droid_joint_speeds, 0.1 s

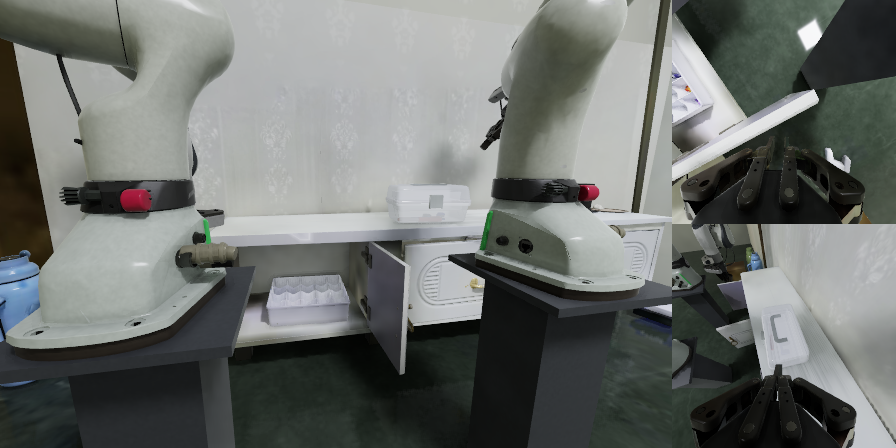R joints -122 29 83 -120 7 110 -112, 427 -552 588, 19 59 -79, 95 -31 0, 0. L joints 22 30 2 -152 146 177 -2, 221 360 249, -2 3 -100, -86 50 4, 20. Camera -405 121 498, 96 -19 -19, -19 -98 0

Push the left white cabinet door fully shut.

[0.00, 0.00, 0.00, 0.00, 0.00, 0.00, 0.00, 1.00, 0.00, 0.00, 0.00, 0.00, 0.00, 0.00, 0.00, 0.77]
